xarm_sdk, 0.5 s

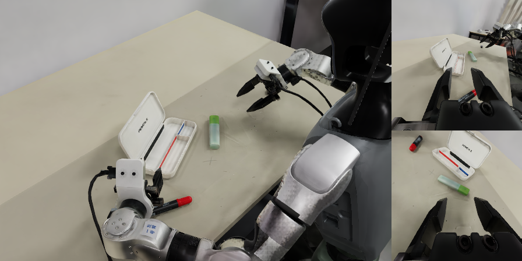R 320 -127 77, 44 73 -53, 90 -38 22, 49. L 295 227 112, 54 -83 -16, -82 -56 10, 35. Camera -132 557 677, 51 -56 -65, -74 -68 0
right.set_servo_cartesian([320.3, -126.8, 77.2, 157.7, -54.9, 85.7])
right.set_gripper_position(510)
left.set_servo_cartesian([294.6, 227.3, 112.2, 148.2, -79.4, -24.4])
left.set_gripper_position(363)

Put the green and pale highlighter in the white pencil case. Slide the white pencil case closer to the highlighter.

right.set_servo_cartesian([340.3, -78.9, 63.3, 167.1, -18.4, 111.9])
right.set_gripper_position(504)
left.set_servo_cartesian([336.9, 117.6, 64.3, 178.9, -46.6, -63.5])
left.set_gripper_position(351)
